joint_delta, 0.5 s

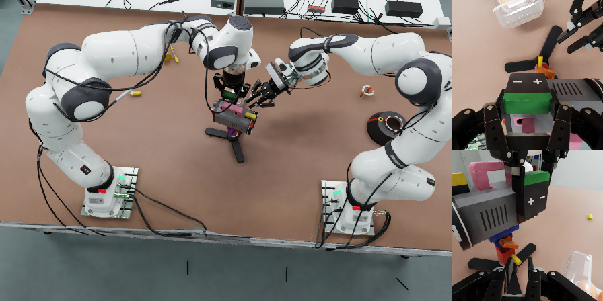R joints -17 29 51 -127 57 130 -133, 347 -66 170, -43 78 -45, 87 49 0, 26. L joints -37 15 -20 -102 1 109 -40, 318 22 262, -11 6 -99, -32 -95 -2, 59. Camera -302 10 1276, 36 1 -93, 6 -100 1

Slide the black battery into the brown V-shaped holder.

L499525501494498517501460
